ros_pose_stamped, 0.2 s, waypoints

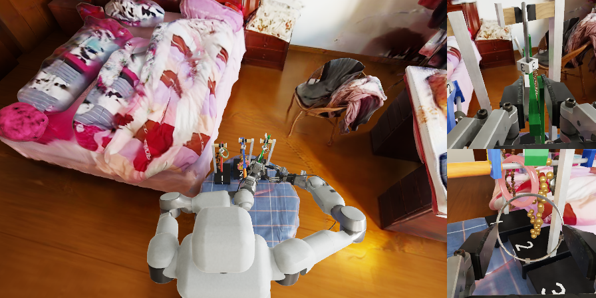R 539 -218 194, 39 90 -21, 92 -40 0, 66. L 563 -192 323, 92 -35 -19, -36 -93 -3, 17. Camera -100 -13 1442, 53 2 -84, 2 -100 -1
right_pose: {position: {x: 0.5392, y: -0.2183, z: 0.1943}, orientation: {x: -0.648, y: -0.427, z: -0.527, w: 0.345}}
right_gripper: {position: 0.0659}
left_pose: {position: {x: 0.5631, y: -0.1917, z: 0.3229}, orientation: {x: 0.755, y: -0.153, z: 0.629, w: 0.106}}
left_gripper: {position: 0.0172}

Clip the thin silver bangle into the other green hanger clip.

right_pose: {position: {x: 0.5437, y: -0.2056, z: 0.2071}, orientation: {x: -0.646, y: -0.429, z: -0.527, w: 0.347}}
right_gripper: {position: 0.0254}
left_pose: {position: {x: 0.5631, y: -0.1916, z: 0.3230}, orientation: {x: 0.756, y: -0.154, z: 0.628, w: 0.106}}
left_gripper: {position: 0.0000}
